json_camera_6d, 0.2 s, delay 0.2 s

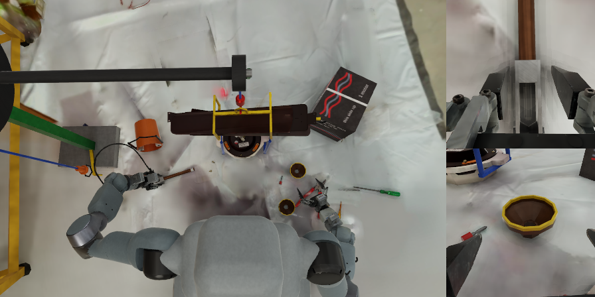R 407 171 1490, -38 -74 55, 90 -45 2, 101. L -322 164 1597, 51 3 86, 29 93 -20, 41. Camera 1591, -6 -19 -98
{"right": {"position": [0.407, 0.171, 1.490], "rotation": [-0.232, -0.502, -0.833, 0.895, -0.446, 0.019], "gripper": 0.101}, "left": {"position": [-0.322, 0.164, 1.597], "rotation": [0.808, -0.355, -0.471, 0.292, 0.934, -0.204], "gripper": 0.041}}

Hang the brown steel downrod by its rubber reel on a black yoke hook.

{"right": {"position": [0.407, 0.171, 1.490], "rotation": [-0.233, -0.502, -0.833, 0.895, -0.445, 0.018], "gripper": 0.101}, "left": {"position": [-0.324, 0.163, 1.600], "rotation": [0.801, -0.359, -0.479, 0.297, 0.933, -0.203], "gripper": 0.000}}
